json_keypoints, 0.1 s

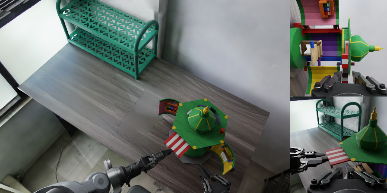R 341 10 253, 50 76 -41, 83 -55 -1, 11. L 341 131 207, 86 -50 2, -3 1 100, 26. Camera 62 53 1073, 43 28 -86, 54 -84 0
{"right": {"points": [281.2, -81.9, 302.7, 327.9, 18.2, 253.2, 354.0, 0.9, 253.0]}, "left": {"points": [237.4, 190.9, 204.3, 340.5, 130.8, 230.0, 341.7, 130.5, 184.6]}}

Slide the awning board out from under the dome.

{"right": {"points": [276.9, -112.2, 301.2, 311.6, -6.1, 247.8, 361.7, -39.7, 247.8]}, "left": {"points": [218.0, 202.9, 202.7, 321.3, 142.8, 228.2, 322.3, 142.7, 182.1]}}
